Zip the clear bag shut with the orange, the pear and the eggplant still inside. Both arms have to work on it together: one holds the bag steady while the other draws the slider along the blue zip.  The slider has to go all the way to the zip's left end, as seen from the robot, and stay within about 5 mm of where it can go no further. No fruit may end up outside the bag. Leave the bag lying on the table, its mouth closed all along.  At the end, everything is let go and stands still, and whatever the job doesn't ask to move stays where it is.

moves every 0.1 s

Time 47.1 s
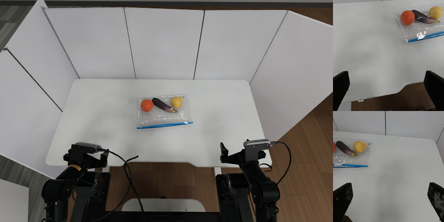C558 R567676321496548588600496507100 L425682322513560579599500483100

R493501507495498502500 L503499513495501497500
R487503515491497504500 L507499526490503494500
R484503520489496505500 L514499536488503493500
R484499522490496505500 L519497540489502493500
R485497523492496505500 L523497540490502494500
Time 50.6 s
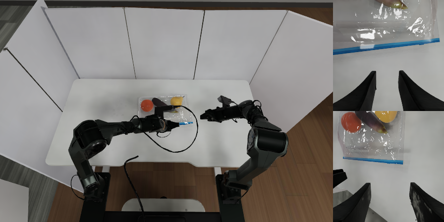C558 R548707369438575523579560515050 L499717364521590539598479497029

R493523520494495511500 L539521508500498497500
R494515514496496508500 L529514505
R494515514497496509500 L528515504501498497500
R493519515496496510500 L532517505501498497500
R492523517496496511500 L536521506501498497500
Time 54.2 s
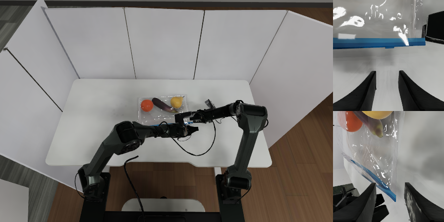C558 R536730380418557505557581511036 L524737367523588541596473504029

R495511496
R495512497
R496512498499499498500
R498509499
R499506500
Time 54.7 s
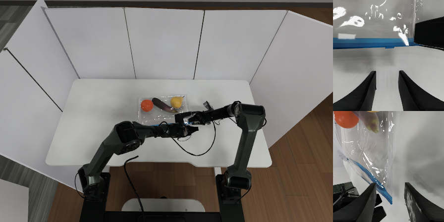C558 R534733378418557502557581510036 L524737367523588541596473504029

R499504501
R500503501
R500503501
R500503501
R500503501
R500502501
hold
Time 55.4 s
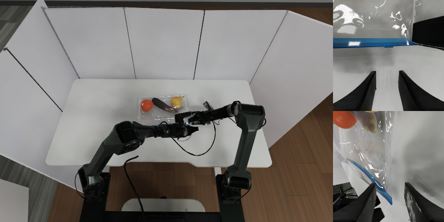C558 R534733379419558503558581510036 L524737367523588541596473504029

hold
R500500499500500500464
R500500499500500500464
R500500499500500500479
hold
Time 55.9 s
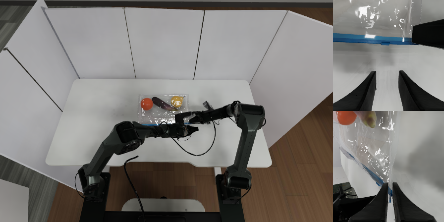C558 R534733379419558503558580511004 L524737367523588541596473504029

hold
hold
R500499499
R500498499
hold
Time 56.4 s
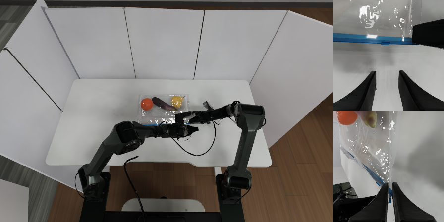C558 R534733379419558503558580511004 L524737367523588541596473504029

hold
hold
hold
hold
hold
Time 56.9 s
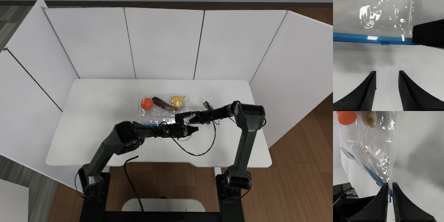C558 R534733379419559503559580510004 L524737367523588541596473504029

hold
L499504507
L499508513500501500500
L498510517500502500500
L497508515
L497504513
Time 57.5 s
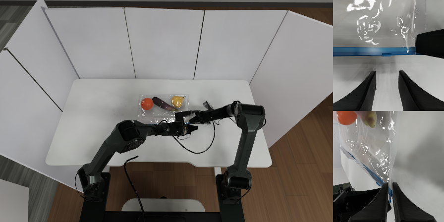C558 R534733378419559503559580510004 L524740371523588541597474501029

L498501511
L499500511
L499500511
L498500510
L497500510
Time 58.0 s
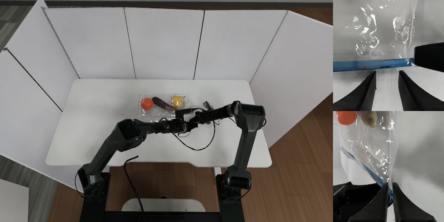C558 R534733378419559503559580510004 L524740374524588541596473500029

L497501509
L496501506
L496501503
L496501502
L497501501
L497501501
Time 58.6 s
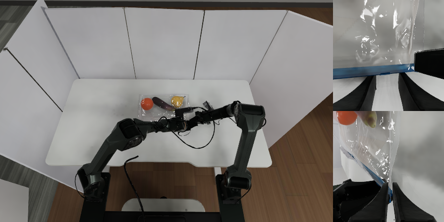C558 R534733378419559503559580510004 L524740376525588541596473500029

L497501502
L497501501
L498501501
L498501501
L498500501
hold
L499500500500500501495
L499500501500500501495
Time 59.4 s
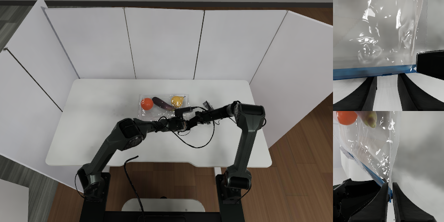C558 R534733379419559503559580510004 L524740376524588540596473501026

L499500500500500500495
L500500500500500500495
L500500500500500500495
L499500500500500500495
L500500500500500500495
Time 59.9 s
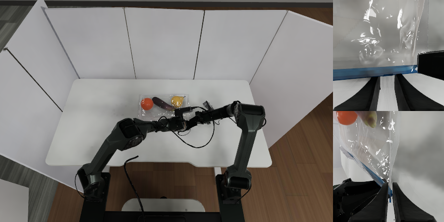C558 R534733379419559503559580510004 L523740376523589540597474502017

L500500500500500500495
L501500500500500500495
L501500500500500499495
L501500500500500500495
L501500500500500500507
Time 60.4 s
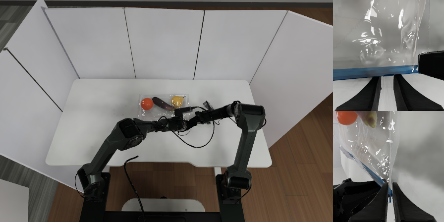C558 R534733379419559503559580511004 L523740376523589540597474502016

hold
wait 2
L492500499
L483500499
L470501498500500502500
L459501499500500504500
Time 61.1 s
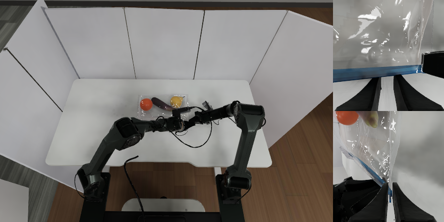C558 R533732378418558502558581511004 L520740375525588540596472502016

R502502501 L452502499500499505500
R504502502 L447502500500499506500
R505503503 L444502501500499506500
R505503503 L443502501500499506500
R505502503 L443502501500498506500
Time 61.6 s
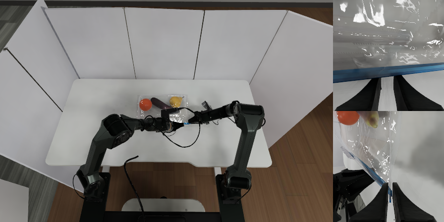C558 R532732378418557502557581510004 L504740375523589540597474500016

R504502502 L442502501500498507500
R504502502 L441502501500498507500
R503502502 L439503500499497507500
R503502502 L438503500499497507500
R502502501 L437504500499496507500
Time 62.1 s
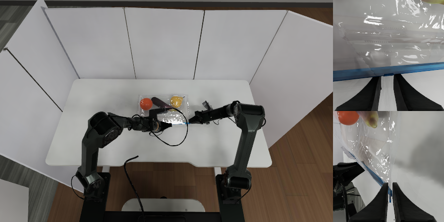C558 R533732378418557502557581510004 L490739375522589540597476499016

L436504500499496508500
L438504499499496508500
L447505499498495508500
R504503500 L442507499498493510500
R507504501 L438509499497492512500
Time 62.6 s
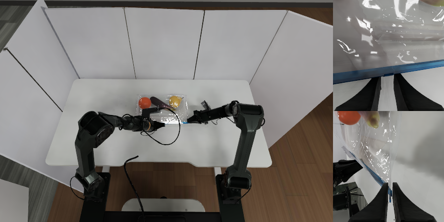C558 R531731378417555502555583509004 L482737375527588540596473494016

R509505501501499497496 L436510499497491512500
R511506501502499496496 L434512499497490514500
R514508501502500496496 L436513499497489515500
R516509502503500495496 L435514499497488516500
R517509502503500495496 L433514499496488516500
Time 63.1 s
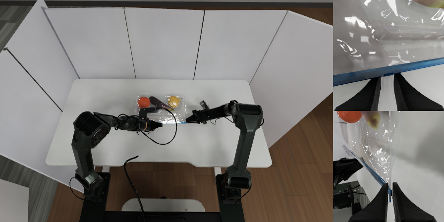C558 R529730378416554501554584509004 L479736375531586540595471490017

R517509502503500495496 L431515500496487516500
R517509502502501495496 L431516500496486517500
R504503500 L454509496497491511500
R495498498 L471504495498495506500
R493497498 L480502495499497504500
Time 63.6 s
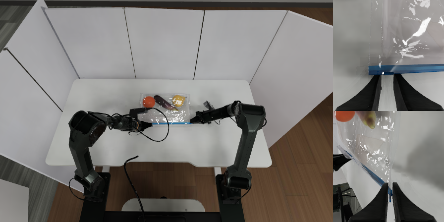C558 R535733379420560503560579511004 L462739376515590540599483501015

R493497498 L485502496499498504500
R494498498 L488502496499498504500
R495498498 L489502496499498503500
R496498499 L489502496499498503500
R497498499 L490502496499498503500
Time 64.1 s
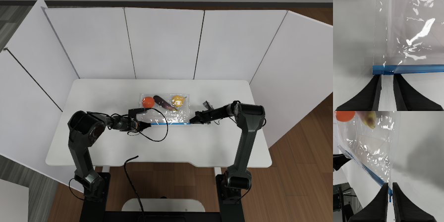C558 R534733379420560503560580511004 L460740375514591540599484502015

R498498499 L493501497
L497500499
hold
hold
hold
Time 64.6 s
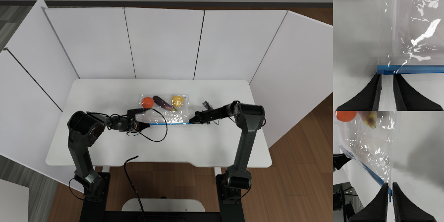C558 R534733378419559502559580510004 L458740375511591540599486503015

L501500500500500500528
L501500500500500500528
L503500500500501499516
L506499500
L505499500
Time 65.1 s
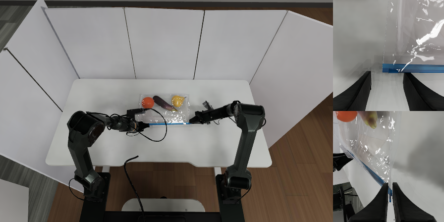C558 R534733378419559502559580510004 L457740375509592539599488505042

L504499500
L504499500
R500500500500499500520 L504497490
R500500500500499500520 L504495480
R509494500500500500514 L504489470
